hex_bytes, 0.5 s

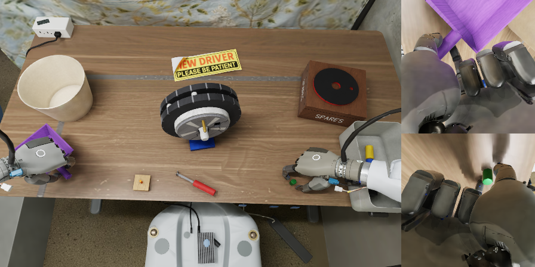R 292 809 193, -10 98 -15, 64 -5 -77, 29, tips -36 -153 234, -33 -191 234, -9 -152 134, 12 -153 130, 32 -156 123. L -409 738 211, -23 96 14, 57 2 82, 15, tips -50 156 225, -51 182 227, -23 155 128, -2 156 126, 18 165 120. Camera 823, 0 91 41, 100 0 0

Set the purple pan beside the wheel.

802807807800800800A8A80080080080080080080080080080080080080080080061C9C175379A81B9CBFFF800800800800800800800800800800800800800800800
